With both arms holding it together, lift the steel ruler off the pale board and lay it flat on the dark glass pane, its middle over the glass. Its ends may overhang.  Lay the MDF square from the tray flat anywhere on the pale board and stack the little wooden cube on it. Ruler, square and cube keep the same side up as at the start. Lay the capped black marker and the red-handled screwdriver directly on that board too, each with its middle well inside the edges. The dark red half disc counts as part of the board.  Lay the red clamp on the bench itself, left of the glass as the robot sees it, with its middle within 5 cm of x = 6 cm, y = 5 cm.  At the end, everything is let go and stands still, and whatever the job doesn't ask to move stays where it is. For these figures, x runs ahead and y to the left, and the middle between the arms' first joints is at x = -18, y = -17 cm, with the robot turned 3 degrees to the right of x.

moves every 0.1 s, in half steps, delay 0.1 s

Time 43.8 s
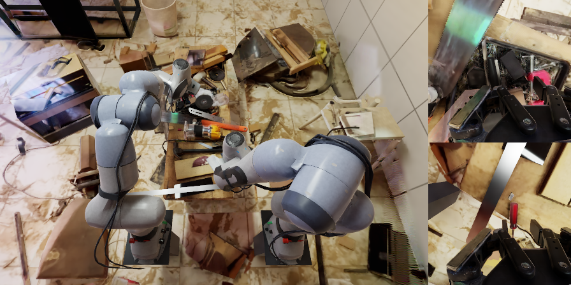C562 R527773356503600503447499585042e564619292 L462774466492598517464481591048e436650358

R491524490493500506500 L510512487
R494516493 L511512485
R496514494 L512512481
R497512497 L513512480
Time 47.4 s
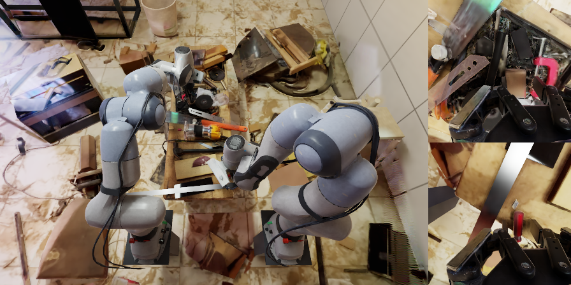C562 R526780354500600500447500585042e577621318 L470771469500600499446500584047e438659364

L500500496
L498500495
L498500495
L498500495
L498500495
L498500495
L498500495
L498500495
L498500495
L497498497
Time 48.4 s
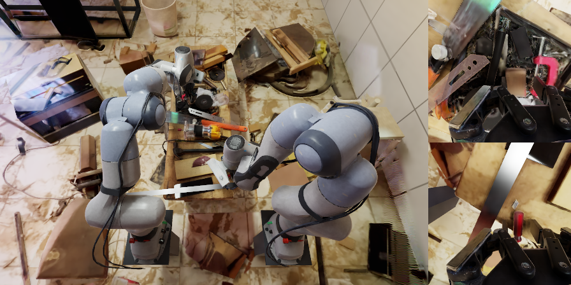C562 R526780354500600500447500585042e577621318 L471771469500600499447500585047e438659364

L497498497
L496496498
L498496499
R500500500500500500460 L498500499
R500500500500500500460 L499504497500498500500
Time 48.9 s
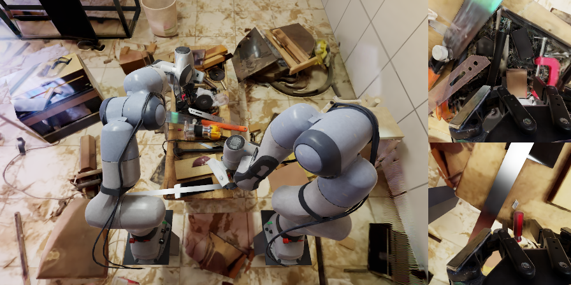C562 R526780354500600500447500585041e577621318 L471771468500600499447501585047e438659364

R500500500500500500460 L499510497
R500500500500500500476 L498514499
R500500500500500500487 L499516502
R500500500500500500487 L498520504
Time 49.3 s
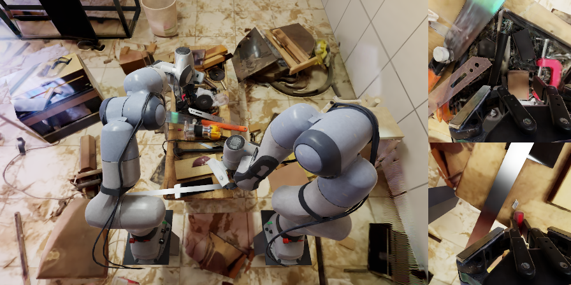C562 R526780354500600500447500585013e577621318 L470772468499600498447501585047e438659364

R500500500500500500487 L502522505
L503524508
L502522510
L503518512
